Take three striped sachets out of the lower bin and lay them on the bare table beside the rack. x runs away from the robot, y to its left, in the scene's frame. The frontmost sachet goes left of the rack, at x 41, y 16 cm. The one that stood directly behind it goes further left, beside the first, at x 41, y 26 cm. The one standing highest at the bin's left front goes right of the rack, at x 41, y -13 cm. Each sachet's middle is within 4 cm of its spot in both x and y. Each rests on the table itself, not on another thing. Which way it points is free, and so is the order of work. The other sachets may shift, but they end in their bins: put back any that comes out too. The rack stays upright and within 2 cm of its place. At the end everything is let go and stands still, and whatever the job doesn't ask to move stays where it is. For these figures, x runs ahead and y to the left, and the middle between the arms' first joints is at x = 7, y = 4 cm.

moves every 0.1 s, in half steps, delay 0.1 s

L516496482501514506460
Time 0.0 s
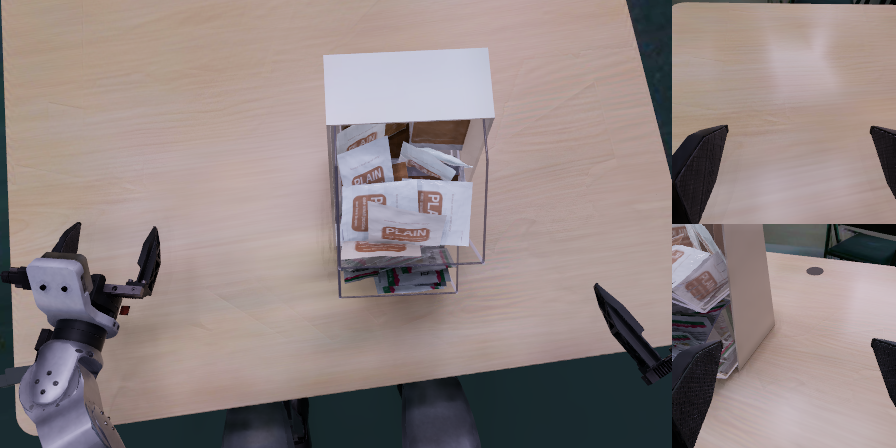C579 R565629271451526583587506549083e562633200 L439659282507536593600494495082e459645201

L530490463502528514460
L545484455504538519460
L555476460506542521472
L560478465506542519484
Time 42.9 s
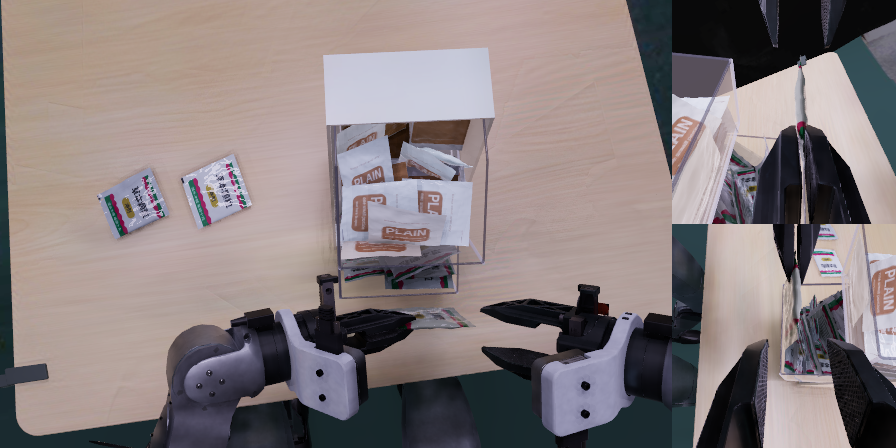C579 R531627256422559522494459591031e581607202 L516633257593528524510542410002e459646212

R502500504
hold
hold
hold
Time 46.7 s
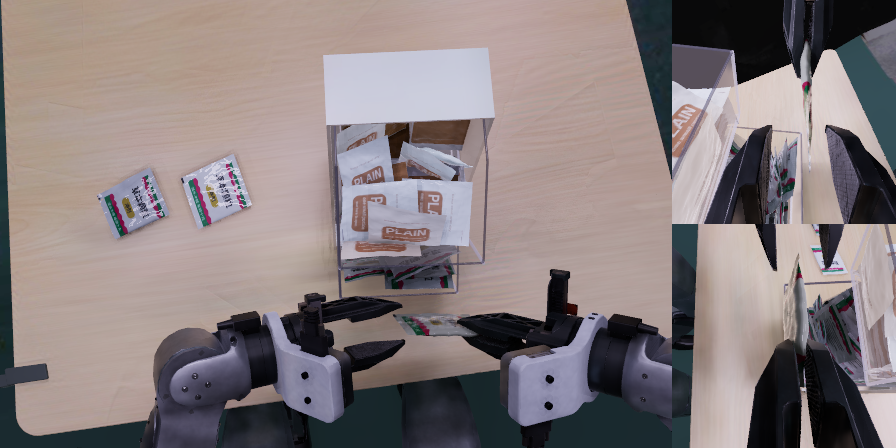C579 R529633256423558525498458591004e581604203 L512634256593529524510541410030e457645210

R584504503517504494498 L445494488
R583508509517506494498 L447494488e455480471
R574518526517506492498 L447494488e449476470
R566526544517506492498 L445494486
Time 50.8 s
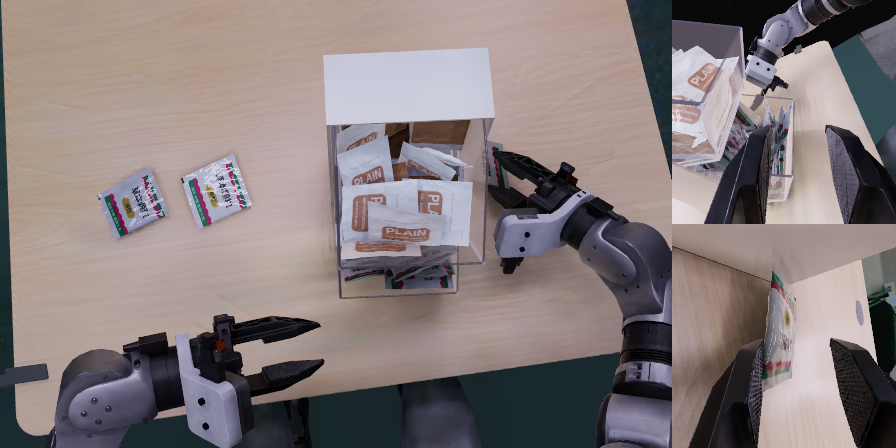C579 R544667303438544565508421561035e566634233 L495632252593528524511542410030e439635200

R500494504
R500496502
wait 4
R506498481
R513500459
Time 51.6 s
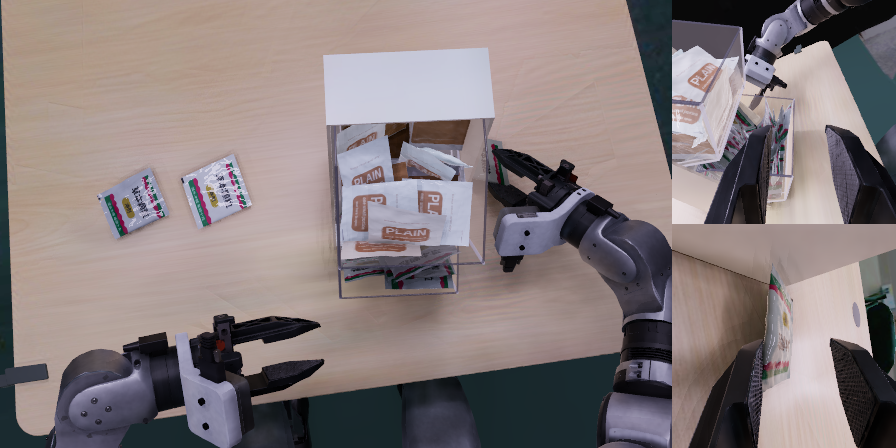C579 R543666303437543565507420560035e567634233 L495632252593528524511542410030e439635200

R518496448
R518488450
R527464455
R539442460
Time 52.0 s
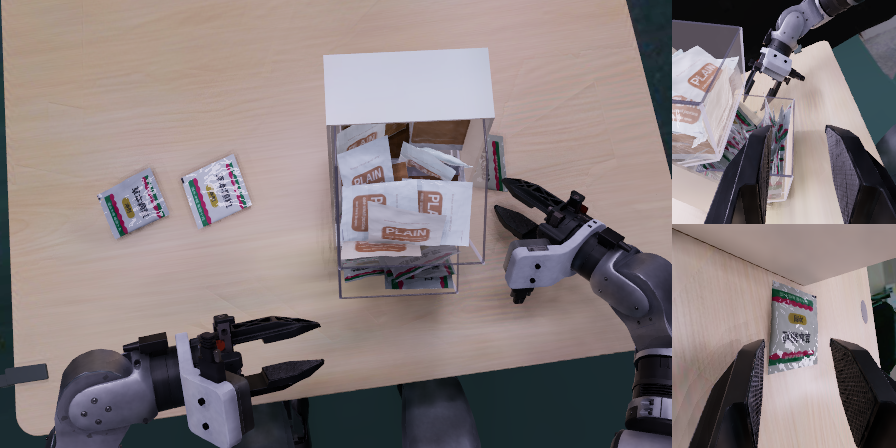C579 R546667294438545564506421561035e569633225 L495632252593528524511542410030e439635200

R546418469
R549410475
R532436487
R516466498
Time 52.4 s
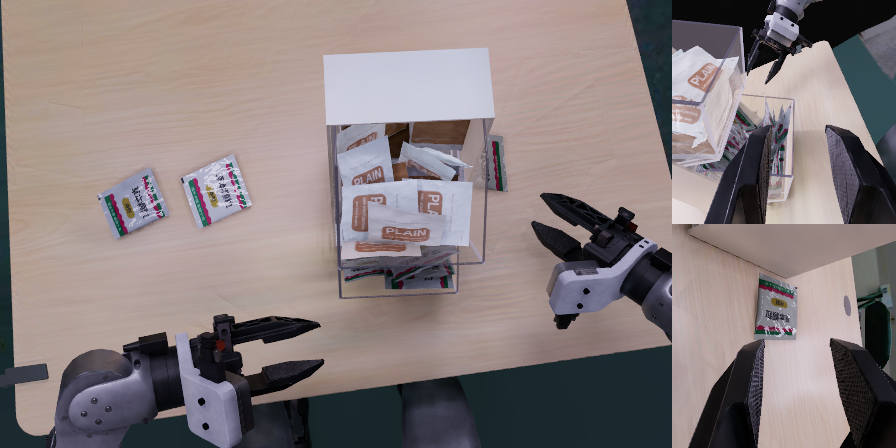C579 R554655288438545564505420560035e574628218 L495632252593528524511542410030e439635200

R506490501
R506496499
R506498499
R506498499
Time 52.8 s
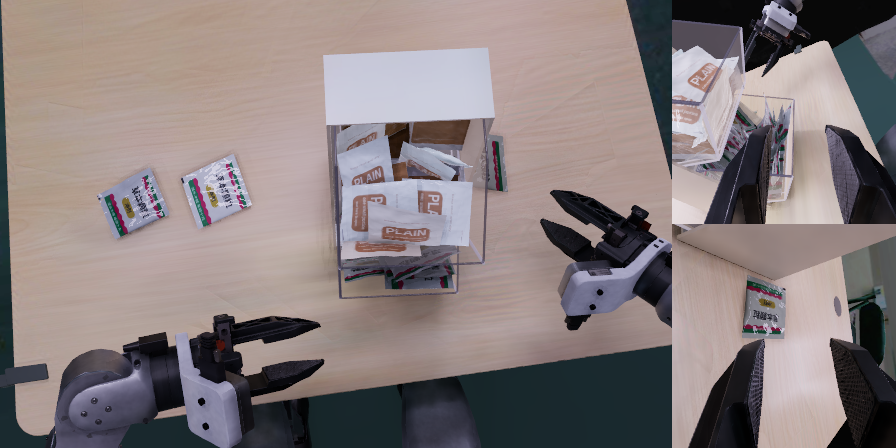C579 R554653288437543565506420559035e575627217 L495632252593528524511542410030e439635200

R508500499
R508500499
R508500499
R508500499
R508500499
R506500499
